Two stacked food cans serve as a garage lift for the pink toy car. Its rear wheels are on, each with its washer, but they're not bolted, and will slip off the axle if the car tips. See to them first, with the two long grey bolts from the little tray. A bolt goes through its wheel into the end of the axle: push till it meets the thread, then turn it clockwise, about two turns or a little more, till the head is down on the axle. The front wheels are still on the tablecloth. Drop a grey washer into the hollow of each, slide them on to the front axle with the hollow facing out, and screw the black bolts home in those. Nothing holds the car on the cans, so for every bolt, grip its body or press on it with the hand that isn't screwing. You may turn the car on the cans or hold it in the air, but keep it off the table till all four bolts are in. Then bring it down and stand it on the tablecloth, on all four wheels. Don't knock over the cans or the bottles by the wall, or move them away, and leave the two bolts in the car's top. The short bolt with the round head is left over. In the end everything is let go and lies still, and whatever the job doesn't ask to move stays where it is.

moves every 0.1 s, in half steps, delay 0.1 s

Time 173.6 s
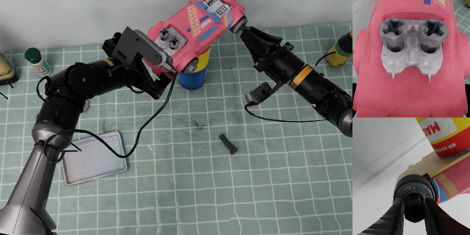C571 R538683360430500572440445442018 L493678342555564554570500429093

R493500509
R495500506
hold
hold
hold
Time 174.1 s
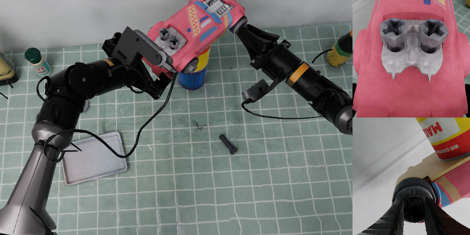C571 R537683361430500572440446442018 L493678342555564554570500429093

R500500500467500535500
R500500500435498568500
R500500500411498594500
R500502500402498603500
R500502498400496605500
R502504498398496607500
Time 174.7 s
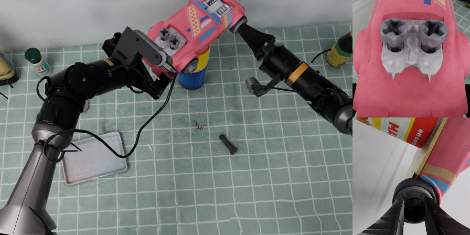C571 R536682362431500572478405479018 L493678342555564554570500429093

R502506498398496607500
R502506500398496607500
R502508498398498607500
R502508498398498607500
R502510498396496607500
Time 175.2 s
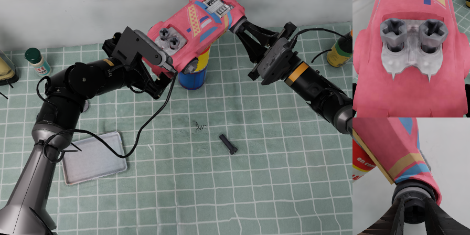C571 R537681362431500572547424544018 L493678342555564554570500429093

R502512496396496607500
R500512496396496607500
R500512496396496605500
R500512496396496605500
R503512494396496605500
